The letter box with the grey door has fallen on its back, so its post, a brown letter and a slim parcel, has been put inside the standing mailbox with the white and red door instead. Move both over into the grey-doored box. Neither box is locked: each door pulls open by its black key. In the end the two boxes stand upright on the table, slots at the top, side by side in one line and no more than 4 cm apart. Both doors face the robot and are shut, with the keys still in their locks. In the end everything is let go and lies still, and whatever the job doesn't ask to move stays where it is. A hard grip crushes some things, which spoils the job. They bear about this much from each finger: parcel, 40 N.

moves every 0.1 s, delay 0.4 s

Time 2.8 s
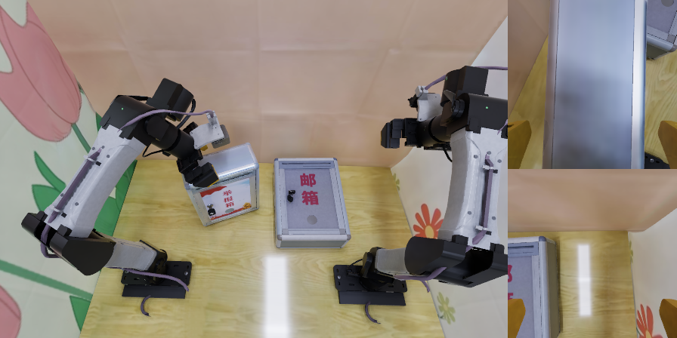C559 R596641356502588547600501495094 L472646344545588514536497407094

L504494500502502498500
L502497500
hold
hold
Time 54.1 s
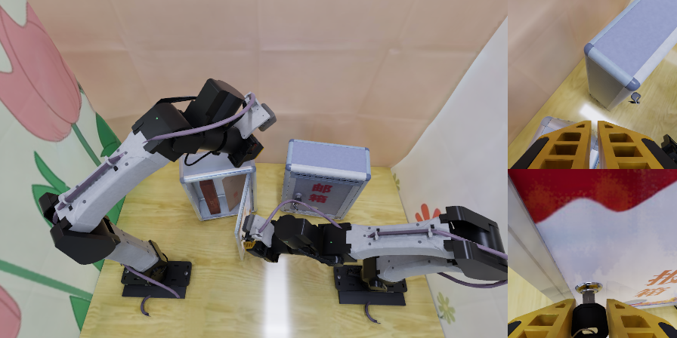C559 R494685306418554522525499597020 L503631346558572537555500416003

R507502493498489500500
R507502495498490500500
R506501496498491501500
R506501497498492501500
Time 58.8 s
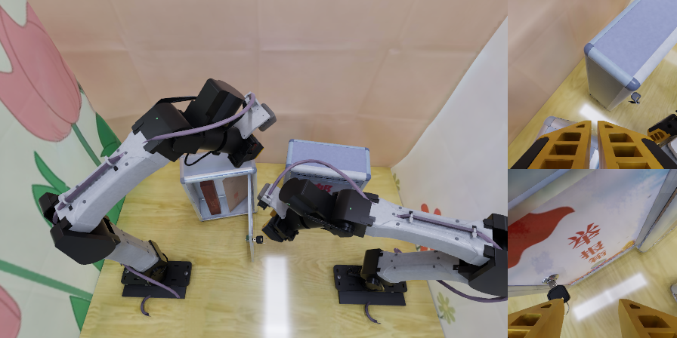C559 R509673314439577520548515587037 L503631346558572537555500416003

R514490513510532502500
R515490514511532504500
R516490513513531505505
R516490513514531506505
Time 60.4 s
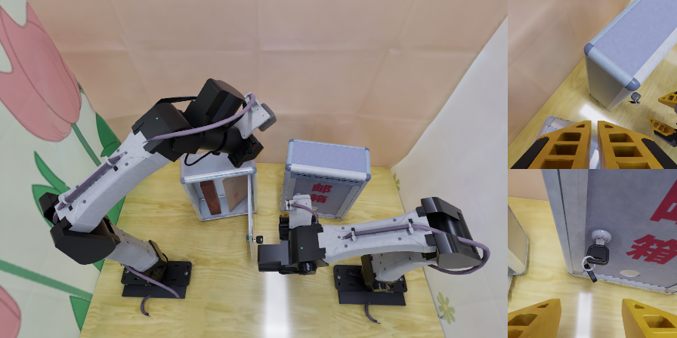C559 R529680322506558581599490500041 L503631346558572537555500416003

R499491508509508506500
R498491507508506505500
R496491505506503505500
R496490504505501505500
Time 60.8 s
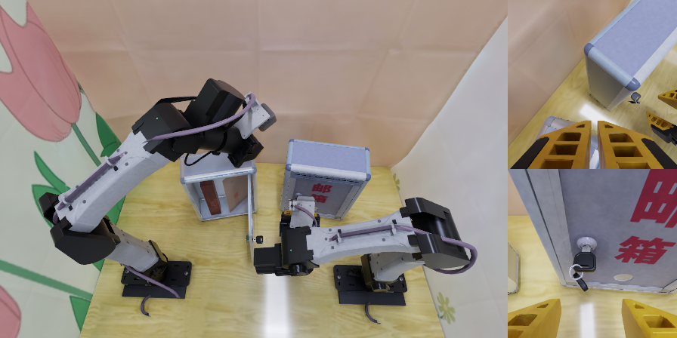C559 R531680324512552584599493490041 L503631346558572537555500416003

R496490504504501503500
R496490504504501503500
R496490504504500503500
R497493503503500502500
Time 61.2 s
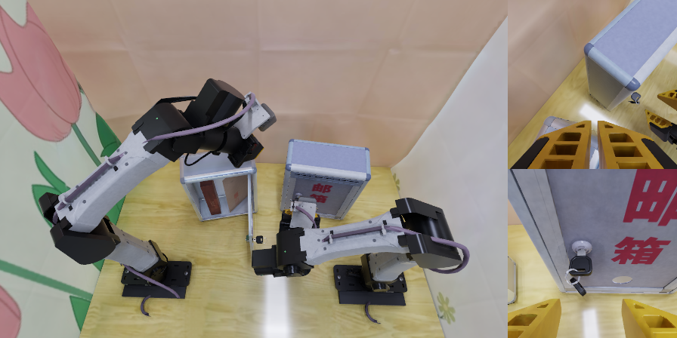C559 R532681324516549586599496484041 L503631346558572537555500416003

R499495502
R499497502
hold
hold
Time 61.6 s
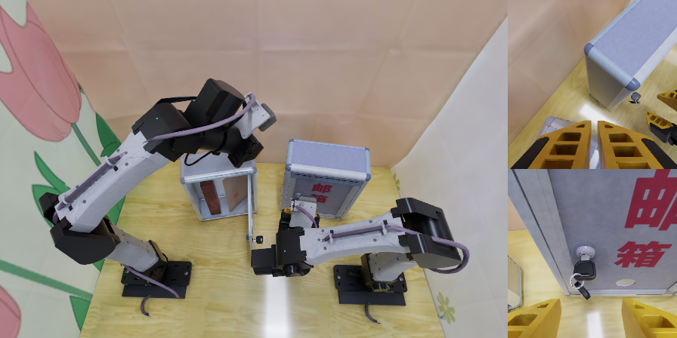C559 R531679325515547587599499484041 L503631346558572537555500416003

hold
hold
R499503505
R499506511
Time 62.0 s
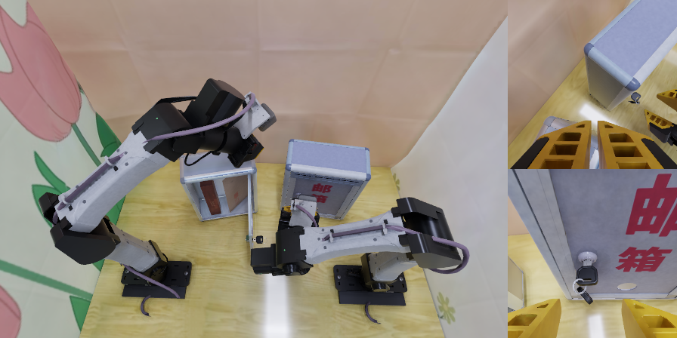C559 R530678325515546588599500484041 L503631346558572537555500416003

R499508515500500498500
R503510515500499495500
R507510512500499494500
R510510512500499493500
R509508509500499494500
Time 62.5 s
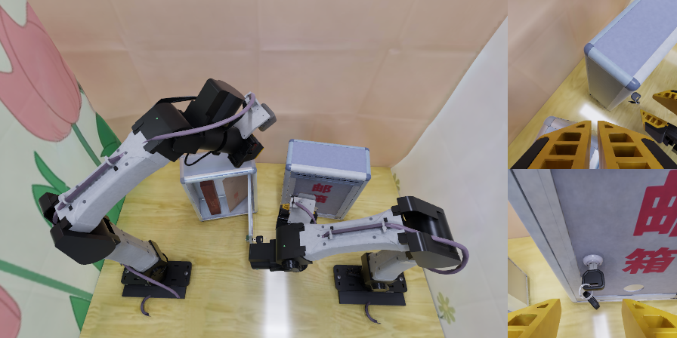C559 R529679328514547587598504482041 L503631346558572537555500416003

R508507508500498495500
R508505506500498496500
R509505506499498496500
R508505506499499496500
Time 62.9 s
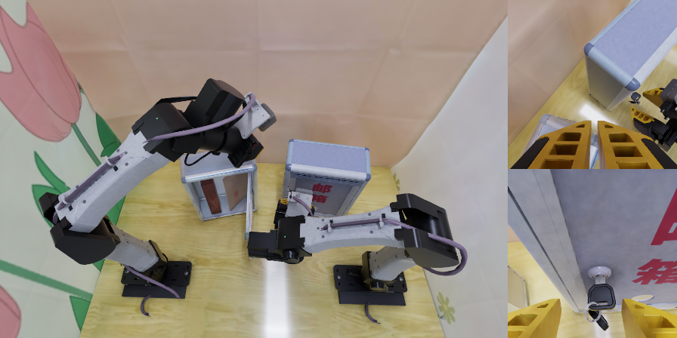C559 R529681332516546587598503481041 L503631346558572537555500416003

R508506505499499496500
R507506502499498496500
R507505500500498497500
R507503499500499497500
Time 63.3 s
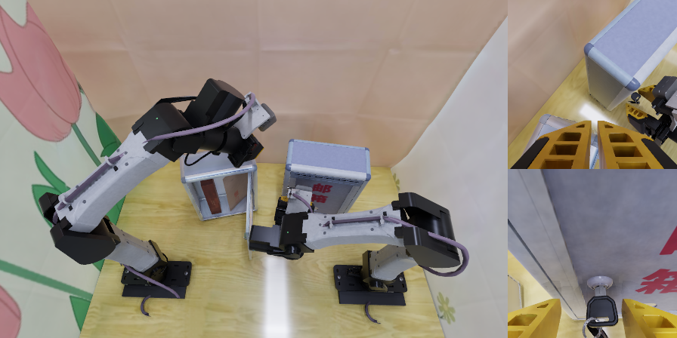C559 R529683335516546587598502481041 L503631346558572537555500416003

R506502499
R506502499
R506502499
R506502499
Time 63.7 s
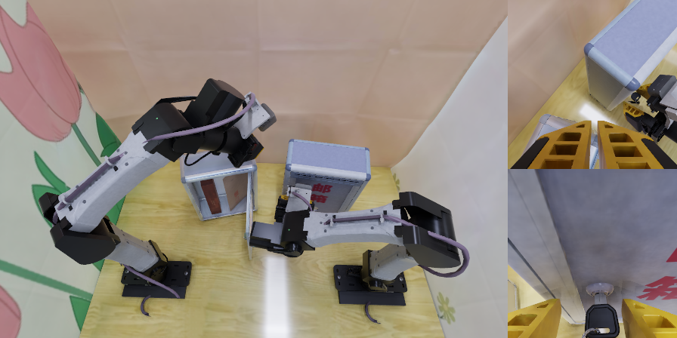C559 R529684336516546587598500482041 L503631346558572537555500416003

R504501499
hold
hold
hold
hold
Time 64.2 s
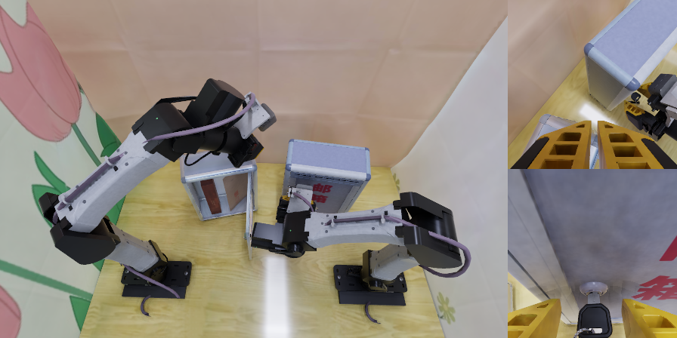C559 R531684336516546587598499482041 L503631346558572537555500416003

R500500500500499500495
R500500500500500500495
R499500500500500500492
R498500500500500501492
R498500500500500501492
